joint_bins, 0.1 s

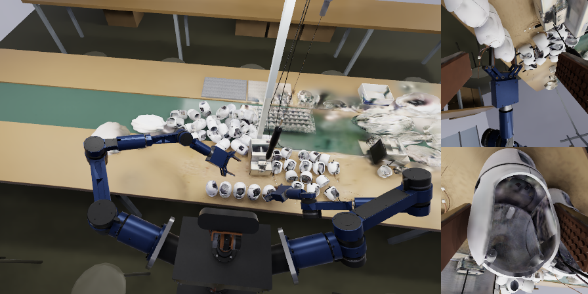R joints -30 17 -141 -147 -44 62, 343 -237 81, 37 32 -87, -66 75 -1, 68. L joints -1 50 -91 46 -35 74, 392 -42 234, -1 -75 -67, 90 -30 32, 73. Camera -183 19 1285, 55 3 -83, 9 -100 3

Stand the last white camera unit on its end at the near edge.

127 129 128 125 126 132 195 128 128 128 128 128 128 255
